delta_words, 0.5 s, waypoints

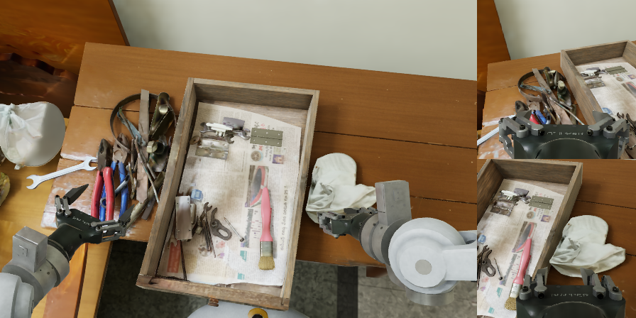R 184 821 210, -19 88 42, 98 14 15, 55. L -251 813 244, 31 57 76, 92 2 -40, 102. Camera 951, 0 93 36, 100 0 0

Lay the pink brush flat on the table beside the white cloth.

R left 115 down 15 near 30 tipnear 8 cw 6 tipright 6 close 19
